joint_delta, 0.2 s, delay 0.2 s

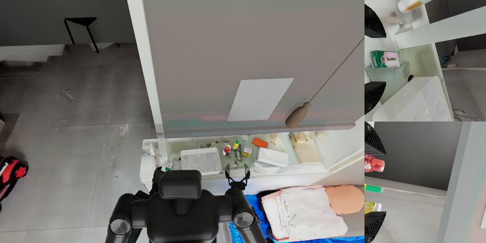R joints 39 -24 1 -89 1 -60 -26, 305 -351 134, 95 -7 31, -13 -97 19, 90. L joints 39 20 -22 -148 -1 45 8, 307 84 56, 78 -28 -56, -38 -93 -6, 72. Camera -130 4 1331, 53 -3 -85, -5 -100 0

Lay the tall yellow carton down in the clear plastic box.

R451550529457381630418496 L492512496500518502518499
